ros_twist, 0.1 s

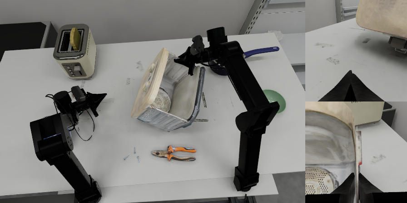R 491 -77 216, 27 84 -46, 95 -31 -1, 3. L 427 268 72, 49 -86 -14, -87 -49 1, 0. Camera -41 53 857, 47 -2 -88, -7 -100 -2

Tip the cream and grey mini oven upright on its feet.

right_twist: {linear: {x: -0.003, y: -0.029, z: 0.001}, angular: {x: 0.22, y: -0.10, z: 0.18}}
right_gripper: {position: 0.000}
left_twist: {linear: {x: 0.000, y: 0.000, z: 0.000}, angular: {x: 0.00, y: 0.00, z: 0.00}}
left_gripper: {position: 0.000}
